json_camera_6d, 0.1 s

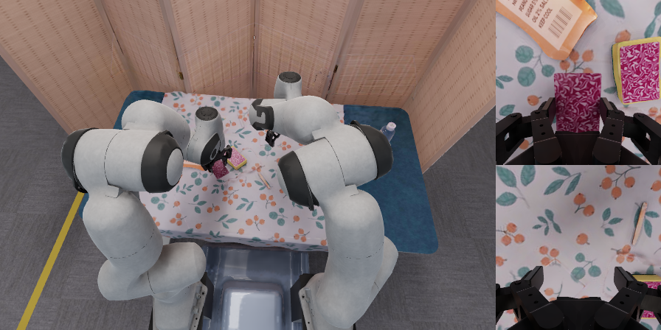R 131 -107 1189, 0 51 86, -76 56 -33, 85. L -123 4 1185, 1 50 87, 85 -46 26, 52. Camera 1105, 0 -51 -86
{"right": {"position": [0.131, -0.107, 1.189], "rotation": [0.647, 0.655, -0.391, -0.762, 0.556, -0.331], "gripper": 0.085}, "left": {"position": [-0.123, 0.004, 1.185], "rotation": [-0.527, -0.732, 0.431, 0.850, -0.460, 0.256], "gripper": 0.052}}

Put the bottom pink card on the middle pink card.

{"right": {"position": [0.131, -0.107, 1.189], "rotation": [0.646, 0.655, -0.392, -0.763, 0.555, -0.331], "gripper": 0.085}, "left": {"position": [-0.098, -0.027, 1.197], "rotation": [-0.575, -0.701, 0.421, 0.818, -0.494, 0.296], "gripper": 0.050}}
